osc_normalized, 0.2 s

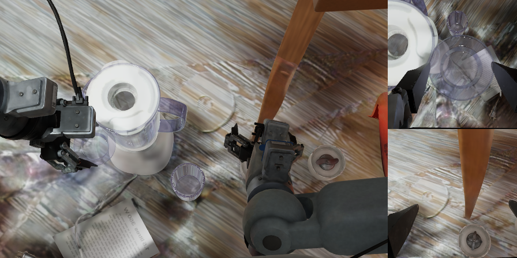R 383 -145 246, 70 -10 -71, -19 -98 -5, 100. L 325 157 403, -1 -40 -92, -100 3 0, 68. Camera 105 5 1218, 28 -2 -96, -6 -100 0

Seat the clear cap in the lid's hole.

[-0.051, -0.188, -0.288, -0.028, 0.017, -0.392, -1.00, 0.213, -0.074, 0.024, -0.064, 0.008, 0.033, -0.14]
